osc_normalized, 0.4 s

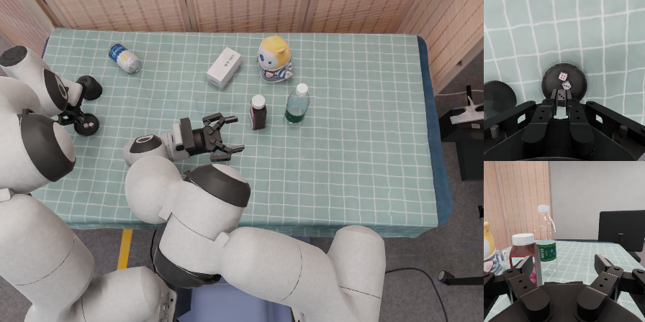R 443 -52 135, 15 -99 1, -99 -15 0, 85. L 570 469 64, 0 -1 -100, -97 26 0, 11. Camera 39 -48 1071, 32 -1 -95, -6 -100 -1

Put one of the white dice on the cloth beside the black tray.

[0.000, 0.000, 0.000, 0.000, 0.000, 0.000, -1.00, -0.034, -0.472, -0.026, 0.000, 0.000, 0.000, 0.99]
